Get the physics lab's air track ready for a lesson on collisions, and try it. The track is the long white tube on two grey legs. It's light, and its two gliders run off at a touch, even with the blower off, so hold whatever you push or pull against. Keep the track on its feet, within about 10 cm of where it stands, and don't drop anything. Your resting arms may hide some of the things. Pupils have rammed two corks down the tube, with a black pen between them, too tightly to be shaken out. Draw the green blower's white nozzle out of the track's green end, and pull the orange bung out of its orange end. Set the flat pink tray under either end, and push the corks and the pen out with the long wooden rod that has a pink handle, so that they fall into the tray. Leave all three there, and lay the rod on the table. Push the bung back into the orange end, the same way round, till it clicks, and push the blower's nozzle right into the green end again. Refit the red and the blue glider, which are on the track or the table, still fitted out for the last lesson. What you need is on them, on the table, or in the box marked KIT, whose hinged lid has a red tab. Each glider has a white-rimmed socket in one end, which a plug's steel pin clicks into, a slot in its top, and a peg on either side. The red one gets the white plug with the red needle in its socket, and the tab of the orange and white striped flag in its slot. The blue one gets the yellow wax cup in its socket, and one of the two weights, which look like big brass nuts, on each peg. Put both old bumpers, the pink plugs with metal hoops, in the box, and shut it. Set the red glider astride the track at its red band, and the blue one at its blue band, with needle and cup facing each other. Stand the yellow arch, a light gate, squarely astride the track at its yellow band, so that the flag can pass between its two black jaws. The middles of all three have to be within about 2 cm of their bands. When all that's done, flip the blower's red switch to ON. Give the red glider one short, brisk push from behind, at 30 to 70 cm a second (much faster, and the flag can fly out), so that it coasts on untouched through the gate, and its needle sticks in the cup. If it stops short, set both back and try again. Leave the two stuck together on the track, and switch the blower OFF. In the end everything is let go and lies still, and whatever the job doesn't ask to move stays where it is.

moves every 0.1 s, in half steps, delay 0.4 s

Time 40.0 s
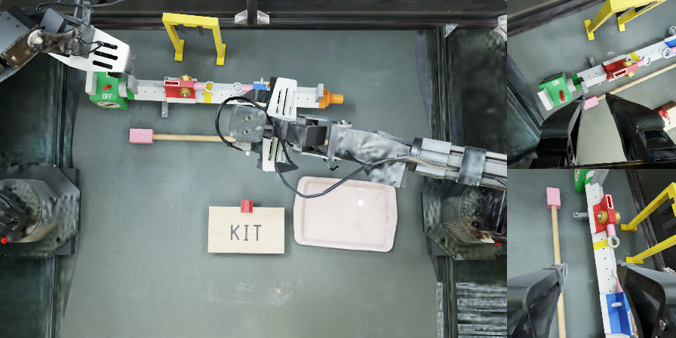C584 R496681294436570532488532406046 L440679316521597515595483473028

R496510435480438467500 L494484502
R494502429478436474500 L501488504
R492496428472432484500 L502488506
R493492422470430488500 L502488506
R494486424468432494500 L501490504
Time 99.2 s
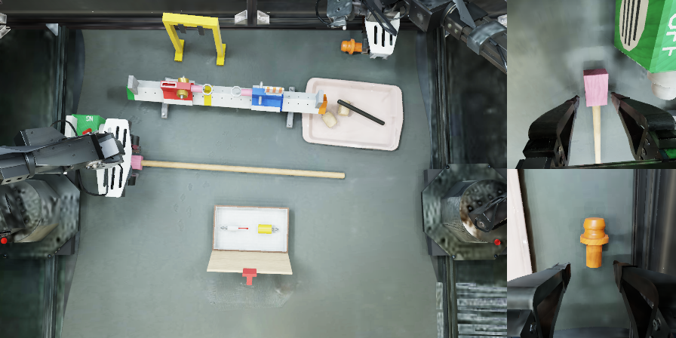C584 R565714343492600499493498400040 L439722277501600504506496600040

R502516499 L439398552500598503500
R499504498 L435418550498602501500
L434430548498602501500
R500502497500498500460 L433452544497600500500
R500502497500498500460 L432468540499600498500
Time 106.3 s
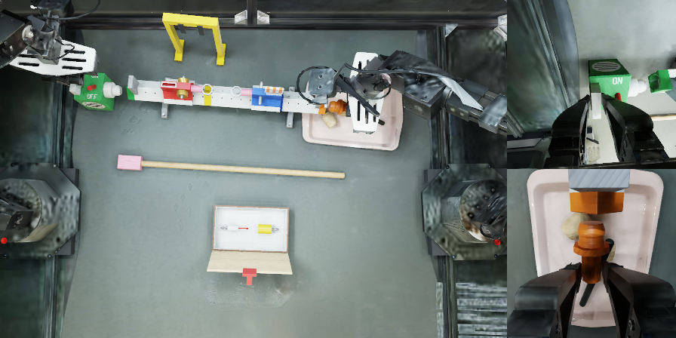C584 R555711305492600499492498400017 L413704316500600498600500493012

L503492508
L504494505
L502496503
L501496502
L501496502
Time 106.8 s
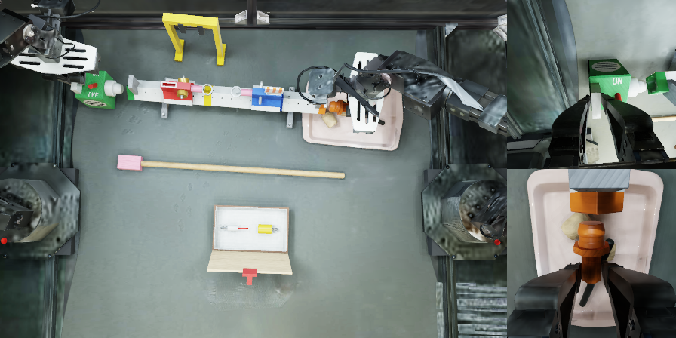C584 R555711305492600499492498400017 L413704317500600499600500494012

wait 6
L506504498
L513504497
L518506497
L519506498
L519506498
L520506500
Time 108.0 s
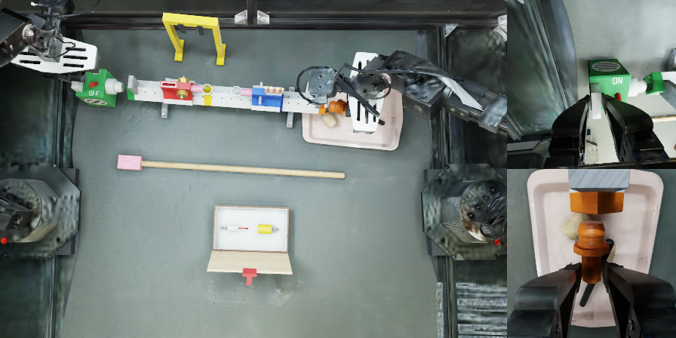C584 R555711305492600499492498400017 L414703317501600500600499493012

L522506499
L524506499
L517506499
L510506500
L507504500
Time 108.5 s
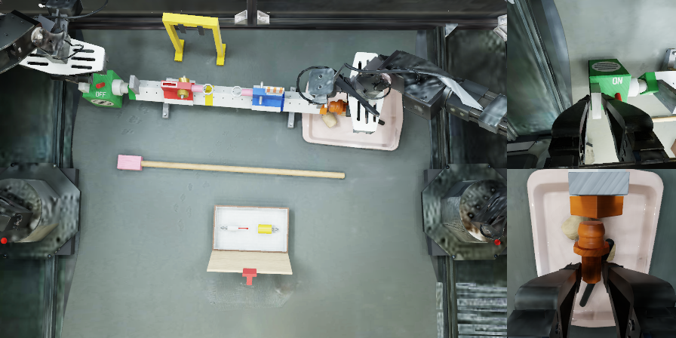C584 R555711305492600499492498400017 L418703317501600501600499493012

L507504500
L506502501
L504502499
hold
hold
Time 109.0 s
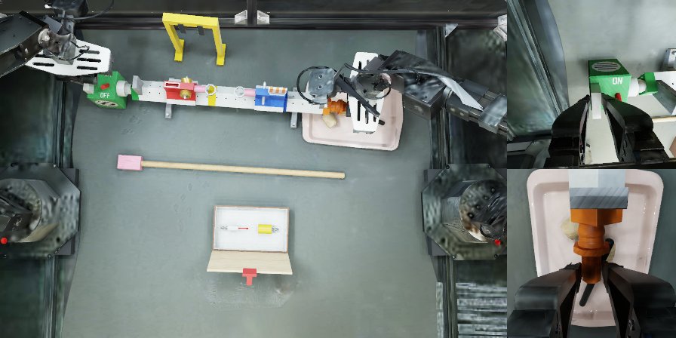C584 R555711305492600499492498400017 L420704316500600500600500493012

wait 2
R494500499
R486500501
R488498501
R483498501
R483500498
R482500496
R482500496
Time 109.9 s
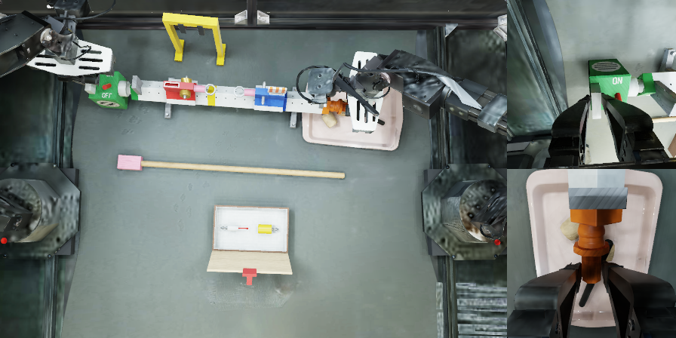C584 R555711306493600499492498400018 L420704316500600500600500493012

R482500496
R478500497
R476498495
R476496498
R480496497
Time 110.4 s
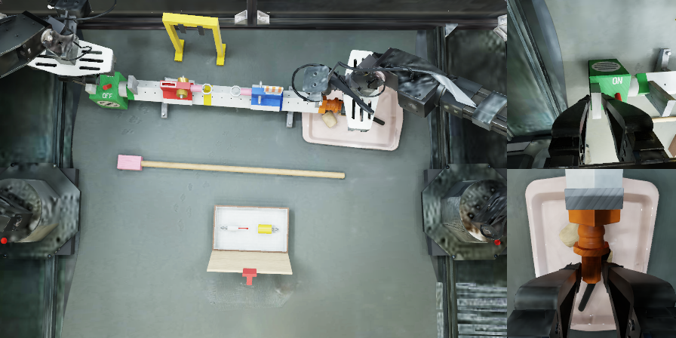C584 R552711306493600499492498400018 L421704316500600500600500493012

R479496499
R478496497
R479494499
R482496499
R477494500
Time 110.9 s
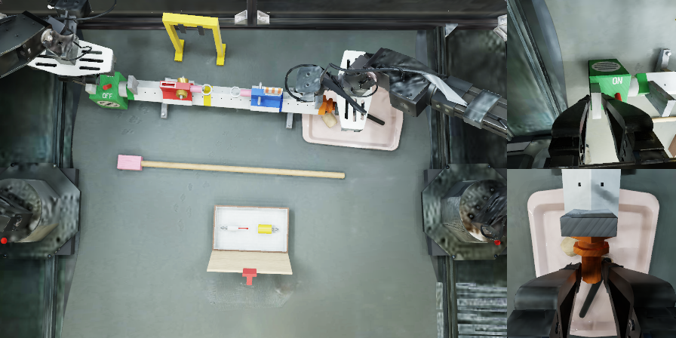C584 R550712306493600499492498400018 L421704316500600500600500493012

R479496499
R476496495
R472496494 L503500500
R474496495 L504500499
R475496494 L508500497
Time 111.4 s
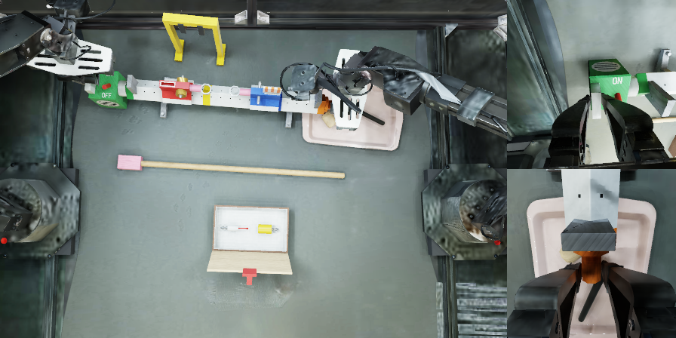C584 R548712307493600499491498400018 L420704317500600500600500494012

R477496490 L508500497
R478496491 L509500498
R477496493 L509500498
R477496490 L508500497
R477496490 L508500497
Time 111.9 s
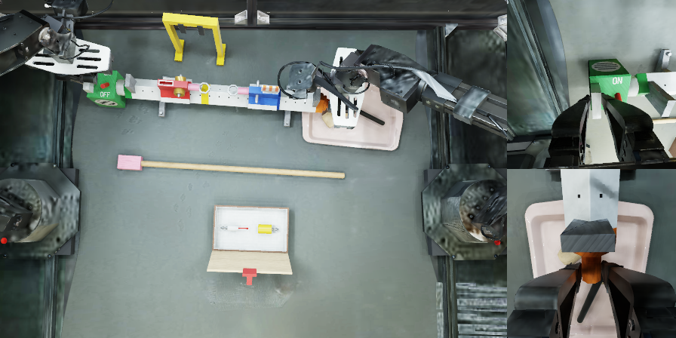C584 R547712307494600499491498400018 L419704317500600500600500494012

R477496490 L510500497
R477496490 L508500497
R484498492 L509500498
R491498495 L509500498
R498498497 L508500497
R502498499 L509500495
R503498498500500503519 L508500497499502498515
R503500498501500502519 L508500497499502498515
R502498496501498502515 L506500498500502500513
R505498496
R506500495 L494504499
R506500495 L498504497
R505500496 L496504498
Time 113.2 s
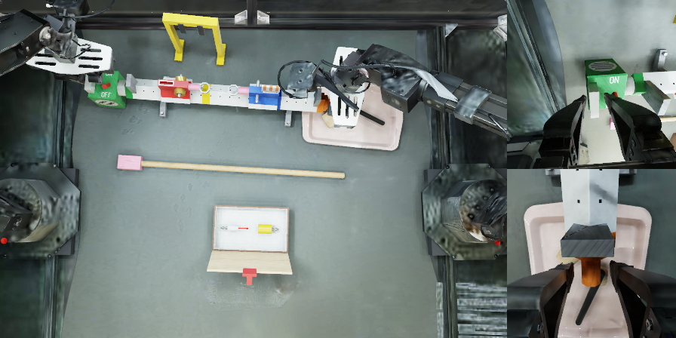C584 R546712308492600499492498400034 L421704317501600500600499494025

R502464493 L498466494498498504513
R497430490 L501426492499498506513
R484402492499500506500 L520406477512490539507
R469386499501498512500 L532408463525482572500
R453378498499498521500 L548436461551488579500
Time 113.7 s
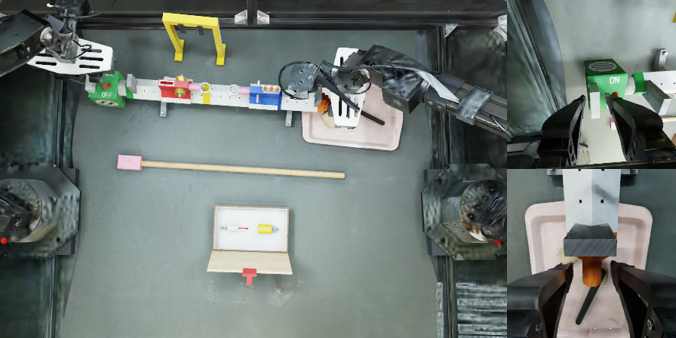C584 R547711307492600499492498400035 L421703317500600500600500493029

R439374499498496530500 L551460471572496574500
R414390503500496546500 L562480485591506549500
R392404510502498559500 L571486491602516530500
R385462518506502564500 L582500485600530506500
R390510527508508562500 L587508481598540490500
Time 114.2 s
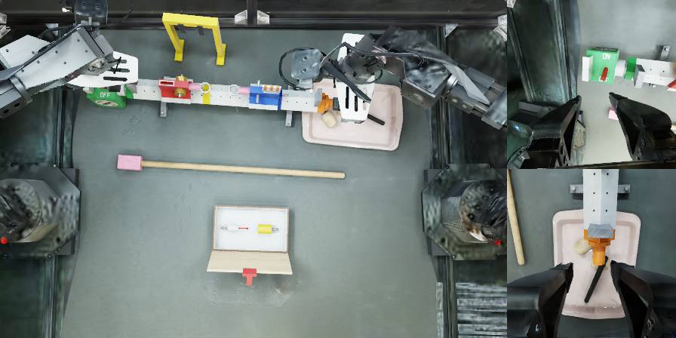C584 R543691306486599497494496400035 L428688310463592516593536507038

R418562525507510545500 L596520471588550470500
R445596520502512526500 L600532463578558460500
R471574512499508511500 L588542470558556460500
R487540503498504504500 L573546477543552464500
R493516498 L542536518525532480500
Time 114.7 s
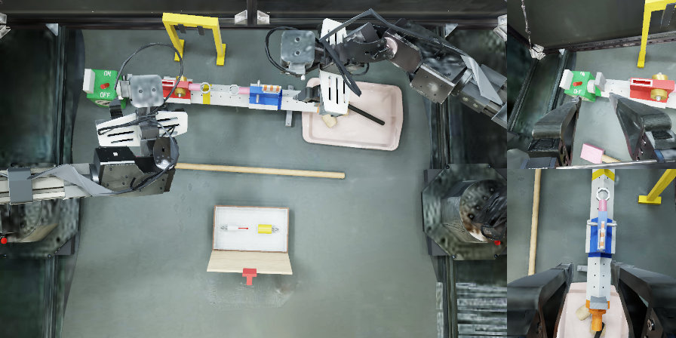C584 R520681307446584500497498400035 L447688304465553577593530522038

R495510496 L516528553513516497500
R496510495 L499512551507502502500
R496510495 L488506537505498504500
R499508498 L488500517
R499504498 L490498510
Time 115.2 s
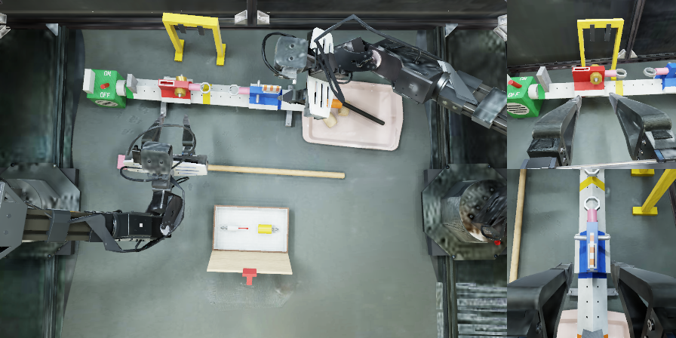C584 R516690310439579504493499400035 L465697299507526596600498493038

L487498510
L486500511
L489500509
L492498506
L496500505
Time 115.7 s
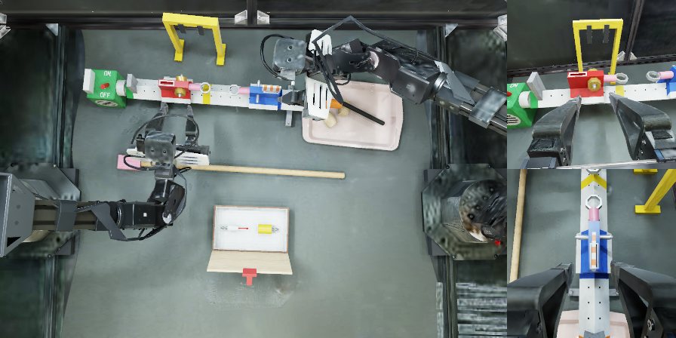C584 R515691309439579503493499400035 L466698303509524597600499491038

L497500502
hold
hold
hold
hold
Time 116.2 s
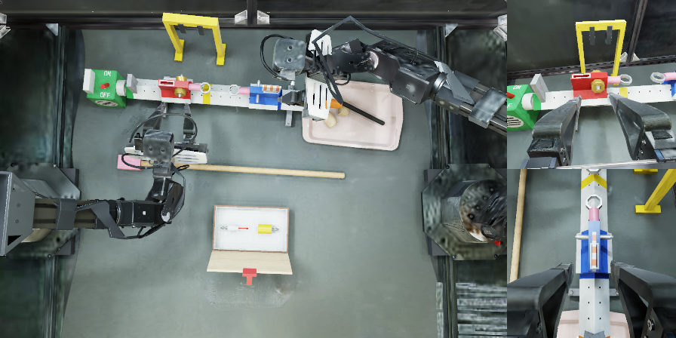C584 R515691309439580503493499400035 L464698305508523597600500492038

R494518499 L507502515
R487532500 L514504532500498500500
R487542500 L515506539
R487542500 L514506537
R493528498 L511502521
R497514500 L510500510
R500504500 L511496501
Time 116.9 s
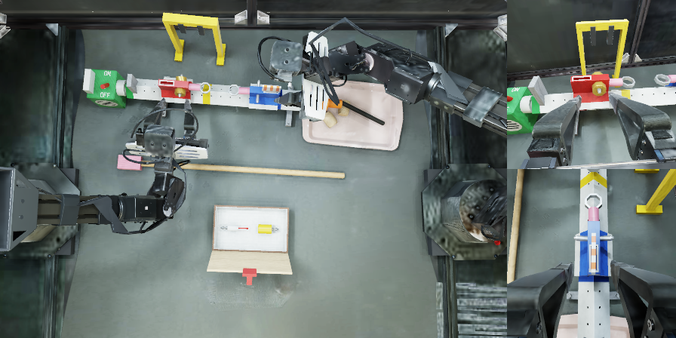C584 R514695309439579503493499400035 L465699308506523597600500493038

R503504500 L512496499
L508498501
L510496500
L506498501
hold
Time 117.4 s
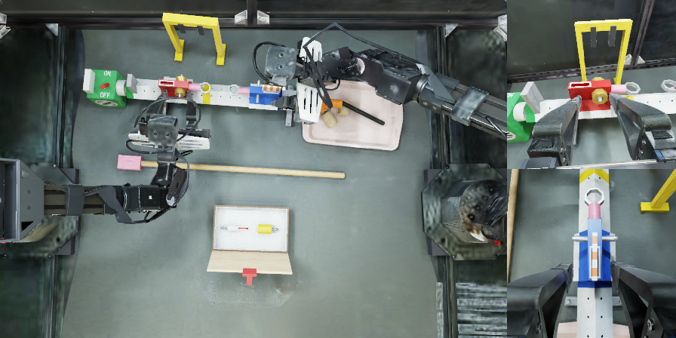C584 R513699309439579503493499400035 L465700312506523597600501494038

R501498502500502500465
R501500502499502498465
R503500500499500498479
R500500500500500500486
R500500503500500500487
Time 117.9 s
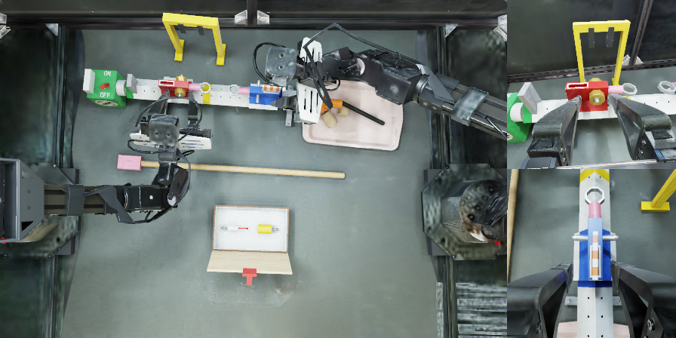C584 R513699309439579503493499400028 L466700312507523597600500493038

R500500500500500500487
hold
hold
hold
hold
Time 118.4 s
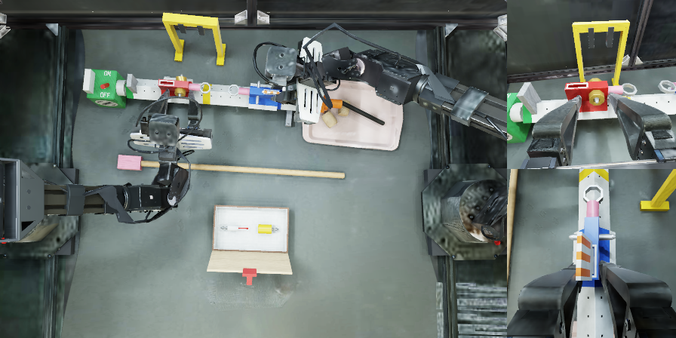C584 R513699309439580503493498400014 L466700312507523597600500493038

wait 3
L502500499500500500462
L499498498500500500462
L500498500500500500476
L499498498500500500480
L499500498500500500480
L500500500500498500479
L502496496
L501494492
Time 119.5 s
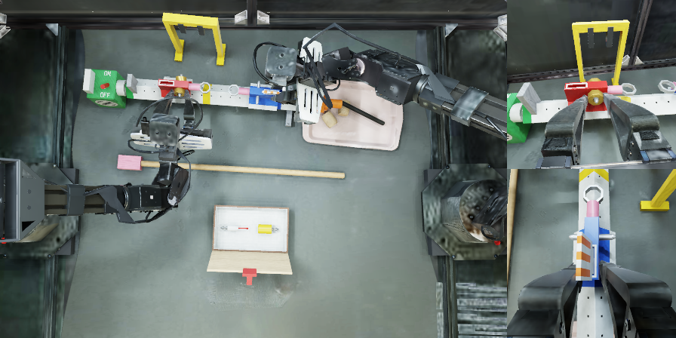C584 R513699309439580503493498400014 L466700312507523597600500493021

L502496486
L503494480
L503494478
L503494475
L503494468
L501494462
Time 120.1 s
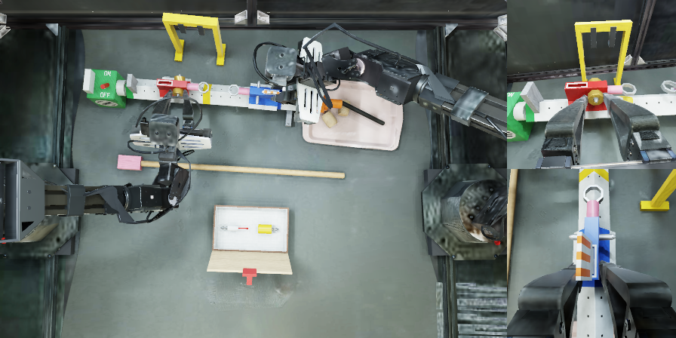C584 R513699309439580503493498400014 L465699311505523597600501495021

L501494469
L502494483
L500496493
L499496496
L499496496
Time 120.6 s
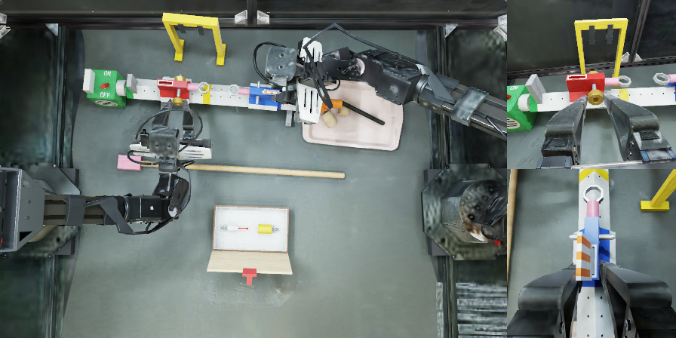C584 R513699309440580503493499400014 L466699306505523597600501495021

L499496496
L499498496
L500498497
hold
hold
hold
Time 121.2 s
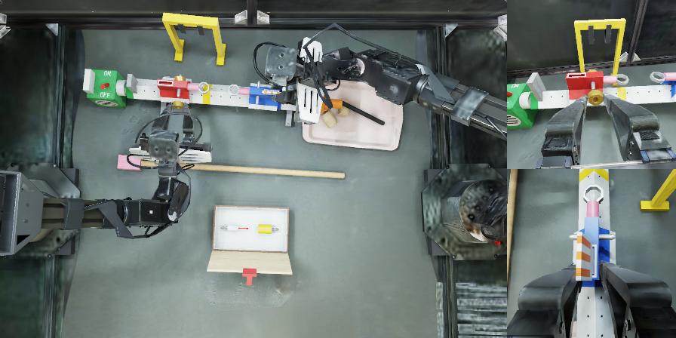C584 R513699309440580503493499400014 L466699305505523597600500494021

hold
R499464498
R499426498
R495426484500472497490
R488436474505444496490
R490466460504420492490
R491490456503410488490
R495498451503404488490
